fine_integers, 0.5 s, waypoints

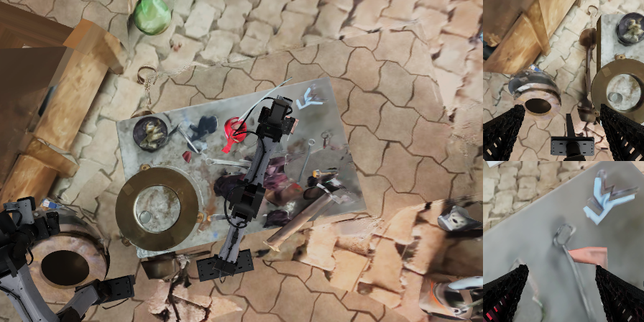R 516 -551 62, 45 -31 -84, -57 -82 0, 86. L 277 281 306, 45 2 -89, 1 -100 -2, 94. Camera 117 -317 1457, 18 -4 -98, -21 -98 0
51557,-55142,6161,27262,-8520,8123,8585,27660,28079,30622,-30403,-120,-7191,9394

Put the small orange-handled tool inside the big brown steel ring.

50431,-59858,6125,27026,-9252,7725,9212,27647,28065,30633,-30405,-110,-7195,9400
